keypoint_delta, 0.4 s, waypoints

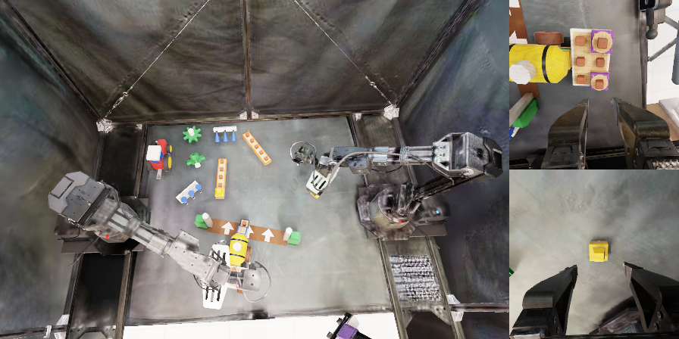R 222 959 378, -1 100 0, 65 1 76, 56. L -104 883 69, 0 100 -1, -9 0 -100, 28. Camera 1033, 0 91 42, 100 0 0

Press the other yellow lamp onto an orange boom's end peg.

R502502498499501495504500502 L500500499499500496500500505
